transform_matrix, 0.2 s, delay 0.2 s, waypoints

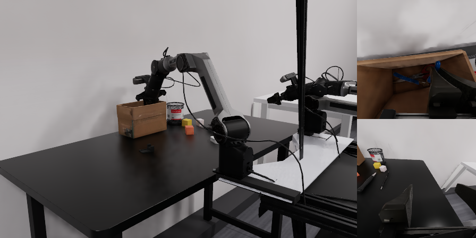R 173 -335 143, 92 -18 -35, -14 -98 13, 100. L 566 115 110, 54 -15 -83, -16 -98 8, 10. Camera -480 1046 392, 66 -72 -24, -73 -68 1
right matrix: 0.364 -0.144 0.920 0.173 0.072 -0.981 -0.182 -0.335 0.929 0.132 -0.346 0.143; gripper: 0.100
left matrix: 0.826 -0.157 0.541 0.566 -0.088 -0.985 -0.152 0.115 0.556 0.078 -0.827 0.110; gripper: 0.010

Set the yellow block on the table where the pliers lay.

right matrix: 0.438 -0.108 0.892 0.188 0.048 -0.989 -0.143 -0.325 0.898 0.106 -0.428 0.184; gripper: 0.062
left matrix: 0.825 -0.158 0.543 0.567 -0.089 -0.985 -0.150 0.115 0.558 0.075 -0.826 0.117; gripper: 0.024
